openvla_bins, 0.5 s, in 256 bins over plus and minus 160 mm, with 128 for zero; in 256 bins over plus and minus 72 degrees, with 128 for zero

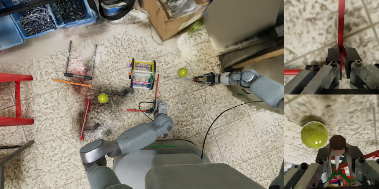R 356 -99 1052, -77 -3 63, -8 99 -6, 22. L 85 75 1077, -8 -25 96, 99 8 11, 7. Camera 1105, 9 -5 -100

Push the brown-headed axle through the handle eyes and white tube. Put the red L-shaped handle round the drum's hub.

126 127 128 128 128 128 0 128 129 128 128 128 128 0
